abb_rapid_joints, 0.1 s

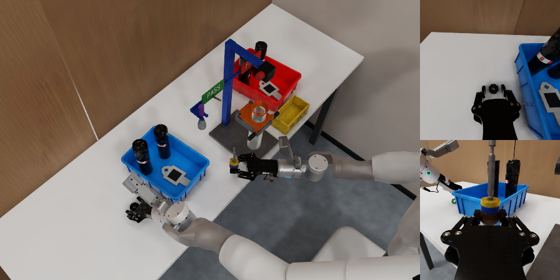R joints 20 -1 -36 -53 11 -24 10, 535 102 79, 76 65 -1, 65 -76 0, 30. L joints -50 26 50 -31 -63 17 8, 685 396 23, 75 13 -64, 17 -99 0, 47. Camera 168 610 1183, 37 -40 -84, -73 -68 0
T_ROB_R: MoveAbsJ [19.5,-0.8,-36.2,-52.9,11.3,-23.6,10.0], vmax, fine, tool0;
T_ROB_R: g_MoveTo 29.5;
T_ROB_L: MoveAbsJ [-50.3,25.9,50.2,-31.1,-63.2,17.1,7.7], vmax, fine, tool0;
T_ROB_L: g_MoveTo 47.4;

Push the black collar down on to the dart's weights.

T_ROB_R: g_MoveTo 0.0;
T_ROB_L: MoveAbsJ [-51.1,24.3,50.7,-27.6,-62.6,15.7,6.1], vmax, fine, tool0;
T_ROB_L: g_MoveTo 48.2;
